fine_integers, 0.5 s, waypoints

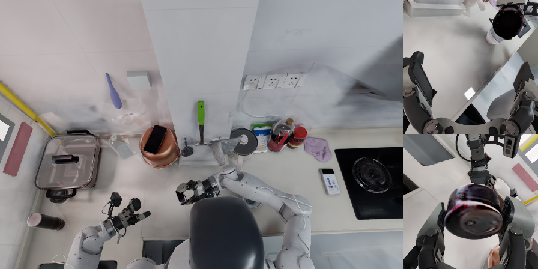R 301 134 266, -34 94 0, 72 26 64, 68. L 268 295 252, 55 -80 -24, -54 -56 63, 103. Camera 76 33 1307, 46 -1 -89, -4 -100 -1
30121,13386,26564,-4590,-17257,-14609,6758,26774,29515,25207,19229,-2604,10189,10297

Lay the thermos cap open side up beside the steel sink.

30118,13378,26572,-4587,-17257,-14610,2704,29107,16426,26492,16131,-2809,8204,10210
